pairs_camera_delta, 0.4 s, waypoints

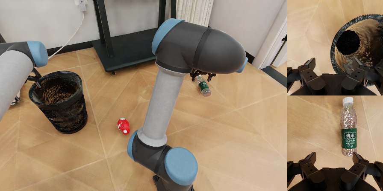R 347 -91 1116, 0 70 72, 100 -2 2, 85. L -478 -13 765, 4 66 75, 63 -60 49, 85. Camera 852, 0 -70 -71

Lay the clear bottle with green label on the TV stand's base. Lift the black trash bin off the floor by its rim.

R: position x=+49 y=-4 z=+48 rotation rx=-0.1 ry=-2.0 rz=-1.7 | L: position x=+0 y=+0 z=+0 rotation rx=-0.1 ry=-0.1 rz=+0.0
